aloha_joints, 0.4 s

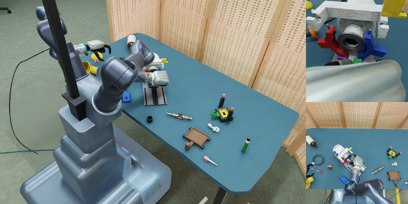R joints 105 -117 7 -66 34 81 0, 457 37 76, 41 71 -57, 87 -50 0, 17, tips -9 94 114, -27 110 146, -30 77 98, -43 78 81, -58 81 72. L joints -25 -74 18 -93 67 91 4, 339 373 128, 37 -45 -82, 93 13 35, 58, tips -2 83 129, 14 128 150, 17 78 90, 32 83 76, 51 85 69. Camera -399 -758 994, 52 50 -69, 70 -71 1
[-0.430, -1.284, 0.317, -1.622, 1.178, 1.595, 0.068, 0.61, -0.002, 0.083, 0.129, 0.014, 0.128, 0.150, 0.017, 0.078, 0.090, 0.032, 0.083, 0.076, 0.051, 0.085, 0.069, 1.835, -2.046, 0.122, -1.159, 0.600, 1.411, -0.009, 0.17, -0.009, 0.094, 0.114, -0.027, 0.110, 0.146, -0.030, 0.077, 0.098, -0.043, 0.078, 0.081, -0.058, 0.081, 0.072]

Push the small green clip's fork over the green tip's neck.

[-0.430, -1.284, 0.317, -1.622, 1.178, 1.595, 0.068, 0.63, -0.002, 0.084, 0.128, 0.014, 0.128, 0.150, 0.017, 0.078, 0.090, 0.032, 0.083, 0.076, 0.051, 0.085, 0.069, 1.839, -2.051, 0.126, -1.144, 0.603, 1.405, -0.013, 0.00, -0.009, 0.094, 0.114, -0.027, 0.110, 0.146, -0.030, 0.077, 0.098, -0.043, 0.078, 0.081, -0.058, 0.081, 0.072]
